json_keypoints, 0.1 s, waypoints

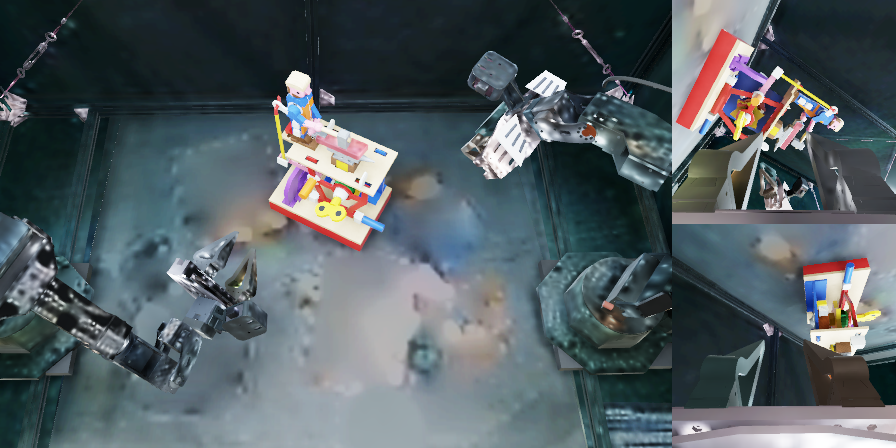R 193 -236 231, 40 48 -78, -78 62 -2, 37. L 65 108 142, 88 -47 2, 25 50 83, 40. Camera -313 -21 961, 45 -1 -89, -1 -100 1
{"right": {"points": [144.7, -293.4, 325.1, 215.2, -253.6, 232.0, 170.6, -218.1, 230.9]}, "left": {"points": [-41.0, 165.0, 139.4, 72.3, 123.3, 166.4, 57.3, 93.3, 117.1]}}

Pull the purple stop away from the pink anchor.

{"right": {"points": [144.5, -293.6, 324.8, 215.2, -253.8, 232.0, 170.6, -218.3, 230.7]}, "left": {"points": [-18.0, 147.6, 123.8, 97.3, 109.6, 147.9, 78.7, 73.0, 104.1]}}
